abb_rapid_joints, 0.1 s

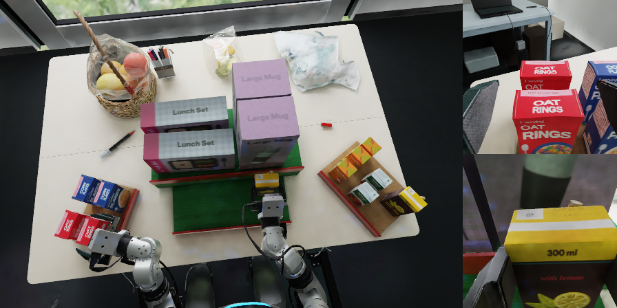R joints -18 -16 21 -35 29 41 -43, 345 -96 145, 99 -3 -14, -3 -100 1, 57. L joints -22 17 24 -37 -29 56 74, 245 374 175, 35 93 -14, 94 -35 -1, 81. Camera 177 5 926, 31 -1 -95, -9 -100 -1
T_ROB_R: MoveAbsJ [-17.5,-16.2,20.6,-35.3,29.5,41.4,-42.9], vmax, fine, tool0;
T_ROB_R: g_MoveTo 57.3;
T_ROB_L: MoveAbsJ [-21.9,16.7,24.2,-37.4,-29.4,56.3,73.6], vmax, fine, tool0;
T_ROB_L: g_MoveTo 81.3;

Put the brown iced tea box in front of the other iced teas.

T_ROB_R: MoveAbsJ [-15.5,-18.3,18.2,-37.5,30.7,41.6,-41.3], vmax, fine, tool0;
T_ROB_R: g_MoveTo 43.7;
T_ROB_L: g_MoveTo 81.5;
